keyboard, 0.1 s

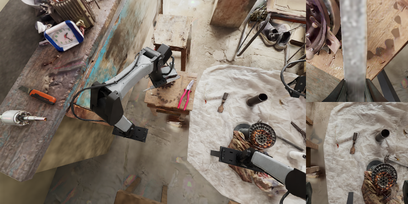R 483 476 184, 13 87 47, 97 -2 -23, 98. L -38 660 319, 6 100 2, 40 0 -92, 21. Camera 786, -10 95 31, 99 11 0

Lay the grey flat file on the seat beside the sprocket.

L> a10 s1 e4 x21
